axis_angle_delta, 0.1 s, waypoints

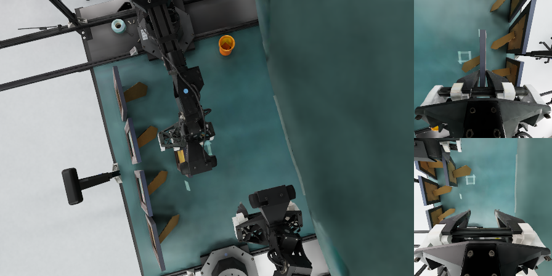R 121 -169 308, -5 34 -94, 100 -4 -6, 65. L -29 28 198, -26 -28 -93, -97 4 26, 13. Camera 36 2 940, 1 4 -100, 97 -26 0

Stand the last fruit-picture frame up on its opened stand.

right position: -1.8 -6.8 -3.4; rotation: -0.29 -0.87 0.39 4.3; gripper: 6.5
left position: -0.3 -0.1 -3.4; rotation: -0.61 0.68 0.41 6.8; gripper: 0.0
